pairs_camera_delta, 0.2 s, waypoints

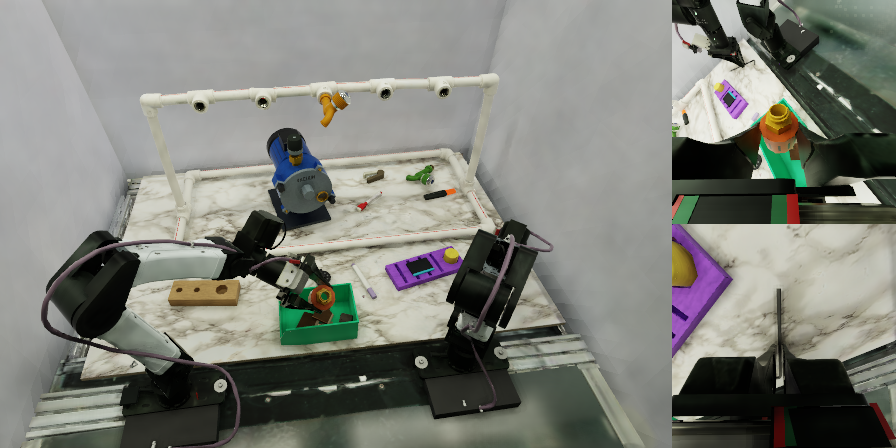R 367 184 1058, 16 36 92, 93 25 -26, 5. L -31 157 911, 89 45 6, -41 85 -34, 52. Camera 886, 0 -72 -70

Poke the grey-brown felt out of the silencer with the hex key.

R: position x=-1 y=+4 z=+1 rotation rx=-0.6 ry=+0.1 rz=+0.2 grip=+15 | L: position x=+0 y=+0 z=+1 rotation rx=-0.1 ry=-0.1 rz=+0.0 grip=-41
